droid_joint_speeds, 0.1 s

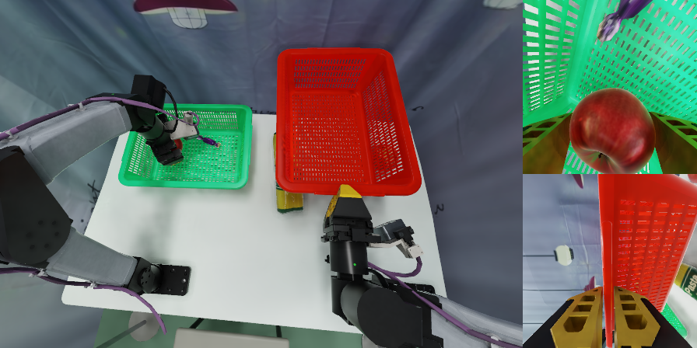R joints 80 59 22 37 81 90, 198 -124 245, 100 -1 0, 0 0 -100, 8. L joints -2 106 72 -45 -9 60, 374 325 52, 19 15 -97, -85 -47 -24, 82. Camera 93 6 612, 34 5 -94, 7 -100 -3

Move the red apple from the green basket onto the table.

[0.00, 0.00, 0.00, 0.00, 0.00, 0.00, 1.00, 0.01, -0.19, 0.57, -0.71, 0.02, -0.02, 0.24]
